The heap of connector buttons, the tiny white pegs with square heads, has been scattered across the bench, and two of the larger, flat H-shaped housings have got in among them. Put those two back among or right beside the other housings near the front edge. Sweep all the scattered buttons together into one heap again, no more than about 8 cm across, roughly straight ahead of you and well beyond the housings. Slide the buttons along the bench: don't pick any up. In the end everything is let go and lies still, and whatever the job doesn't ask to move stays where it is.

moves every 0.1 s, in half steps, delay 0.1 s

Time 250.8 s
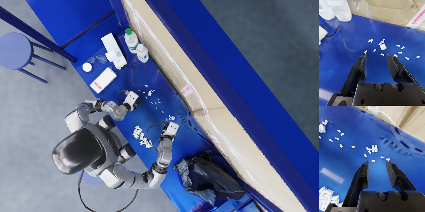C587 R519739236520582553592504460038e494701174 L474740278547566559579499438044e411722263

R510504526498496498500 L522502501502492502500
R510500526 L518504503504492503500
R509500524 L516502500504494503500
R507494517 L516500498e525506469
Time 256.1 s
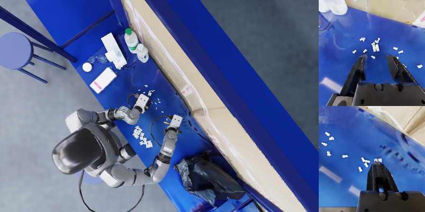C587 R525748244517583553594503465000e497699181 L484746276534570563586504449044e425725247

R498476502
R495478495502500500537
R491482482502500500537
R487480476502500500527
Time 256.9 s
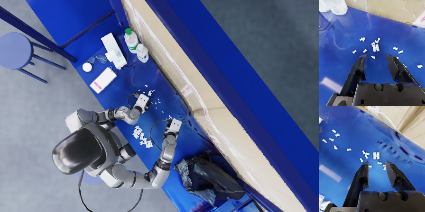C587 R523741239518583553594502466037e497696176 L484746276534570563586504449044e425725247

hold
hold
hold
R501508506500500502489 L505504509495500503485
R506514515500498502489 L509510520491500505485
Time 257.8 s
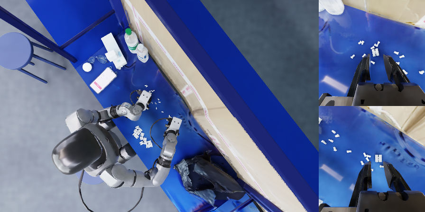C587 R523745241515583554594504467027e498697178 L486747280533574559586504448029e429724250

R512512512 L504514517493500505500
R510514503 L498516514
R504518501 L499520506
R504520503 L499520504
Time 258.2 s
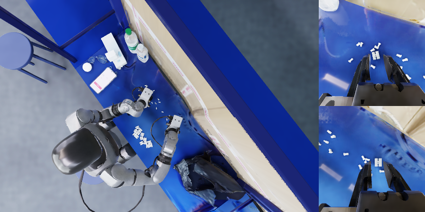C587 R525747243515583554595503468027e498698181 L487750282531577556585503447029e431723250

R502516500 L497516504
R502514498 L498514500
R502514498 L496514501
R500510498 L496512501
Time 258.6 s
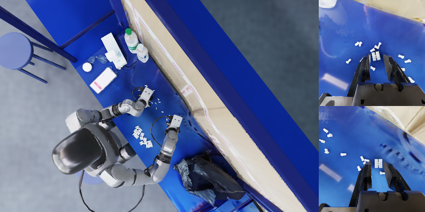C587 R525750244515583554595503468027e497699181 L488752282531577556585503448029e430724250

R500506498 L496506501
R500504498498498500482 L496504501500500502479
R500504498498498500482 L496504501500500502479
R500504498498500500491 L496502501500500502490
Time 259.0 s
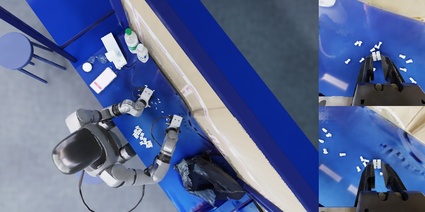C587 R525750244515583554595503468017e497699181 L488753282531577556585503448018e430724250

R500504498498500500493 L496502499500500502492
R498504498498500500493e498502500 L496502499500500502492e500500500
R498490498498500500494 L496490501500500502492
R498490498e500498498 L498490502e504498503
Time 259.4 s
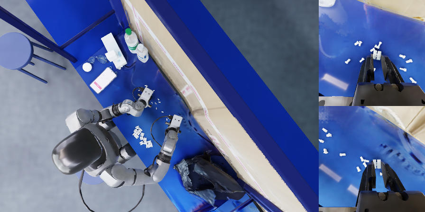C587 R525750244516583554595503469016e497699182 L487753282531577556585504448017e430724250

R498480500 L502478498
R502480502e502494498 L506478499e507498507
R501470506 L506472499
R503472509e504492499 L506480499e507498505
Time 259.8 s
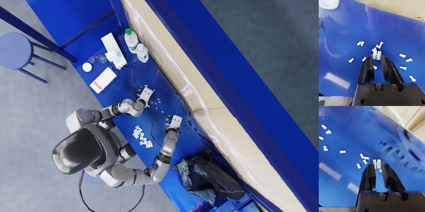C587 R524749242515584551595502468016e497698181 L486751283529577556585505448017e431723251

R503468509 L509472497
R503468509 L506474499
R503474509 L506478499
R503482509 L506488499
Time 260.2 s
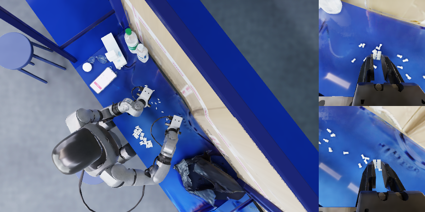C587 R525746242515584551595502468016e498697181 L486748283530577556585505448017e432723251

R503486509 L506492499
R503486509 L506492499
R505486509 L507492497
R505486509 L506492499
R503490507 L506494499
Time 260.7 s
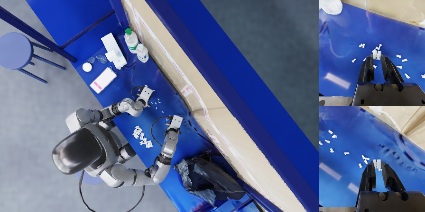C587 R525745243516584552595502468016e498697181 L487747282530577556585505448017e432723251

R501494504 L504496499
R501496504
hold
hold
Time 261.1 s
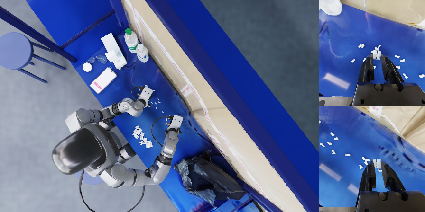C587 R525744244516583553595502469016e498697181 L487746282531577556585504448017e432723251

hold
hold
R491502493 L496500489500514500490
R482502487500504500490 L491500478500528500490
R480500487 L491502476500530500490
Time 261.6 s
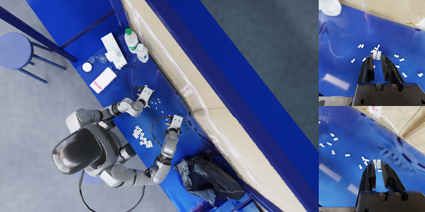C587 R525744243516583553595502468016e498697180 L487746282533577555583504445017e431723251

R478500486 L490502470500532502490e484506487
R476498484500504502490 L489502468500536502490e484506485
R478500485 L487504476500530502490
R478500485 L485504481502530502490
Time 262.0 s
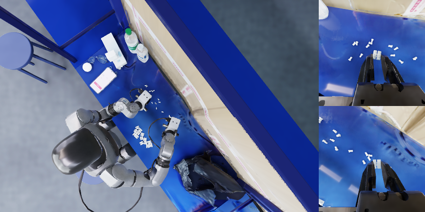C587 R521744241517583553594502466016e496699177 L486746277544577547571503429017e428724250

R476502482500504500490 L486506472500534502490
R478502485 L486506474500530502490
R476500486 L486504470498532502490
R474500486500502502490 L487504468498536502490
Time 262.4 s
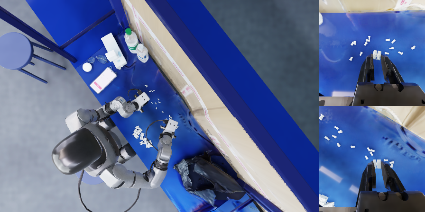C587 R518743238519583553593502463016e495700174 L484745274551576539557504418017e425725252

R476502484 L486506472498530502490
R478500485500504502490 L486506470498532502490e470496538
R474502482 L485508467497534504490e466492547
R476502484 L486508470497530504490
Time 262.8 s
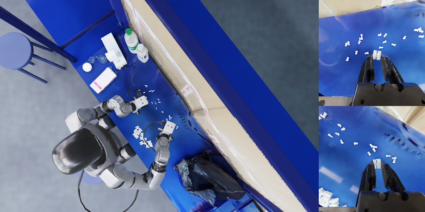C587 R515743236520583552592502461016e493701172 L483745269558576529541504409017e421724256

R474502486500502502490 L490504462494530501490
R474502482500504500490 L487502468496534499490
R474504484 L486504474498528502490e476484541
R474502486500502502490 L486506474500530502490e475478547
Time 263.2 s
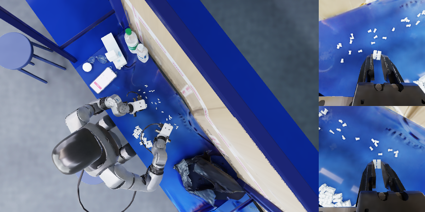C587 R512743233522583552591502459016e490703169 L482745264562576516522503402017e418723263

R472502484500504502490 L487504468498532502490
R474504486 L490502472496528499490
R472504486499502504490 L487502478498528500490
R472504484500502502490 L485502479502530502490e486472540
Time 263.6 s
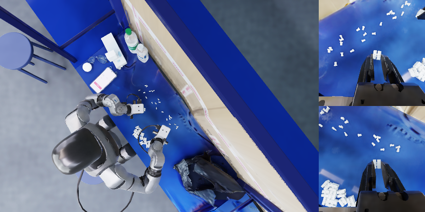C587 R509743231523582552590502457016e488704167 L480745258564577503502502400017e414719269

R472504484 L488502484502526502490e490470539
R472502486500502502490 L489502478500526502490
R472502484500504502490 L486504470496530501490
R472504484 L490502486500524500490
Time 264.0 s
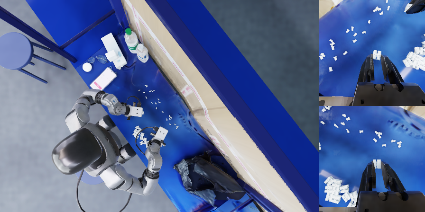C587 R506742228525582551589502455016e485705164 L478746253563577490483501401017e413715275

R472504486499502504490 L490502486502526500490
R470504483499504504490 L489500482502530498490e496470528
R472506484 L490502488502524498490e496472526
R470504483 L490502484500524500490
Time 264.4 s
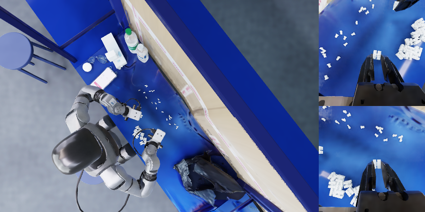C587 R502742225526582551588502452016e483705162 L475746248560577479465502406017e413712279

R468504483500502502490 L491500478498528500490
R470504483 L494500487502524498490
R472504486499504504490 L492500487502526498490
R468504483 L491500482502530498490
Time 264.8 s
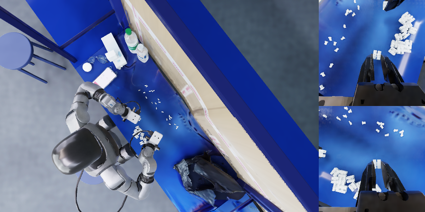C587 R499742223527582550587502450016e480705159 L473746243555577468449501414017e414708282

R470506483 L493500491502524498490
R468504485499502504490 L494502487502524500490
R468504481498504502490 L492502485502528500490
R470504483 L496502489502524498490
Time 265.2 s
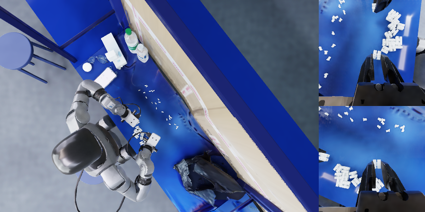C587 R496742221528582550586502448016e477705157 L471745239548577458433501425017e415705284

R468504485 L494502489500526498490
R466504483499502504490 L492502485500528498490
R470506483 L497502491502522498490
R481514491 L502514500502510498490
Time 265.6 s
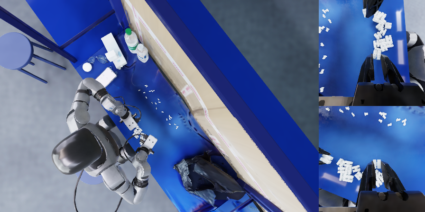C587 R492742218529582549585502447016e473705154 L469745234539576449420500439017e418703286

R486526496 L505522507
R486534496 L508528511
R487536492 L508528511
R487532494 L508524511
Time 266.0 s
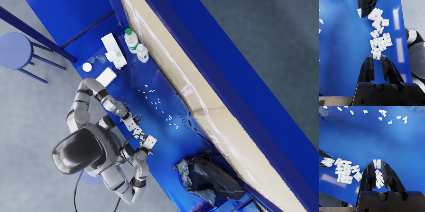C587 R492745218530582549584502446016e471706154 L468749233537576447418501443017e418703286

R485530494 L508522511
R483522493497500506514 L508516513502496498514
R483518493497500506510 L506512513504496499508
R483512495497500506506 L504510515504494501500
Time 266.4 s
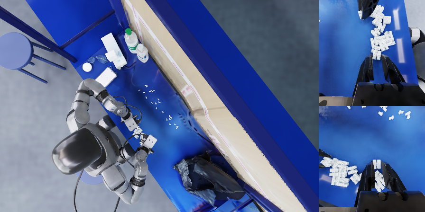C587 R492748218530582549584501446022e469707154 L469751233538576447418501443023e417704285

R483512495 L506504511
R483498495 L506490511
R483486495 L506478513
R480474497499496506500 L508466511
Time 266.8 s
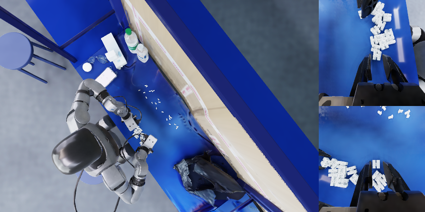C587 R493748218531582548583501445025e469707154 L468751233537577448418501443025e418704285

R481472495499496506500 L510464512
R481474495499496506500 L508466511
R482486497499498506500 L508478511
R482498497499498506500 L508488513
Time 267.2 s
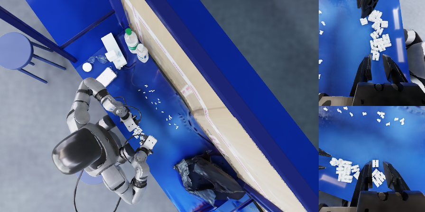C587 R492742217531582549584501445025e472705154 L468746233537577447418501443025e419703286

R483504495499498506500 L510496514
R483506495 L510496514
R483508495497498506500 L510498514
R484508496497498506500 L510498512
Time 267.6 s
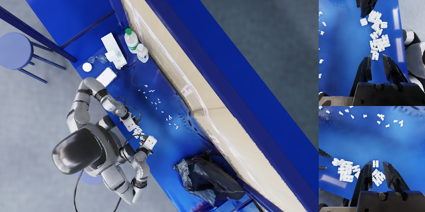C587 R492741218531582549584501445025e472705154 L468745233537577447418501443025e419702286

R484506496 L509498509
R490504497 L505500507
R494502499 L501502504
hold
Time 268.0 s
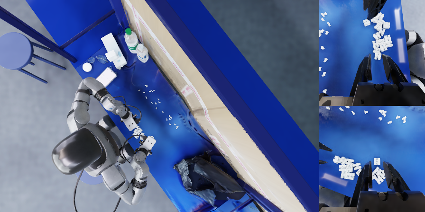C587 R491742217529583548584503446025e471705153 L469745234539576449419502442025e418702286

hold
hold
hold
R510500503503502496500 L504500513500492498495
R517500505505502495500 L507498523499484496495
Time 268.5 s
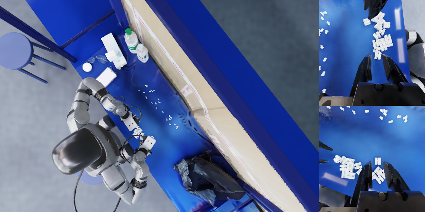C587 R490742217528583549584503446025e471705153 L469745235539577449419502441024e418702286

R527498506505504493500 L509496532499478494500
R528498504505506493500 L508494526497482491500
R528498504505506493492 L509494524497482491500
R532498505507506493492 L511492524498480490500
